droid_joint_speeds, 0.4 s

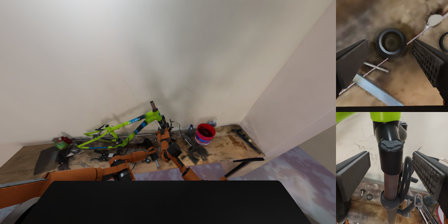R joints 119 -107 -130 -75 -38 54 32, 570 41 422, 93 10 -36, 20 -95 25, 56. L joints -115 -112 136 -10 10 22 -29, 525 73 25, 32 -19 -93, -49 -87 0, 59. Torso joints 450. Base. Camera 53 0 1054, 75 -1 -66, 0 -100 1

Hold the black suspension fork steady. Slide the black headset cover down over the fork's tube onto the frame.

[0.05, 0.03, -0.06, 0.02, 0.04, 0.04, 0.05, 0.20, -0.05, -0.03, 0.14, 0.16, -0.09, -0.11, -0.05, 0.17, 0.000, 0.000, 0.000, 0.000]
